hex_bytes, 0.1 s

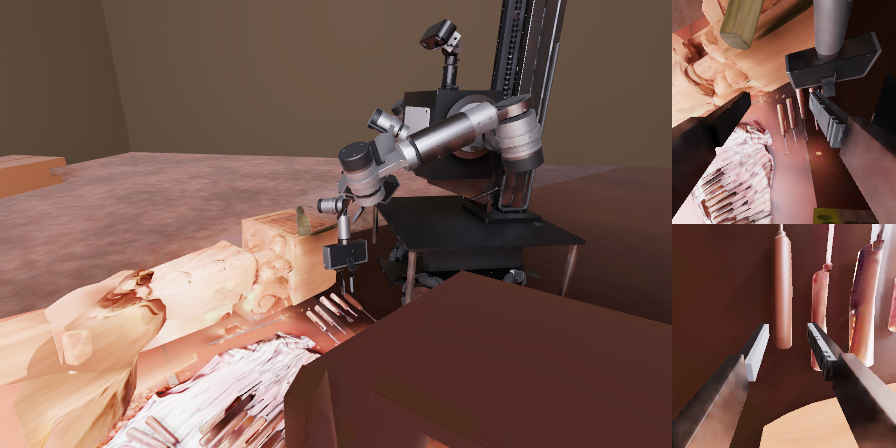R 42 658 1105, 6 98 -19, -86 -5 -52, 34. L 36 349 1020, -43 84 32, 87 30 38, 50. Camera 702, 0 34 94, 100 0 0

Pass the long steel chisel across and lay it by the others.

8288447277F9800801A0280080080080080080075D
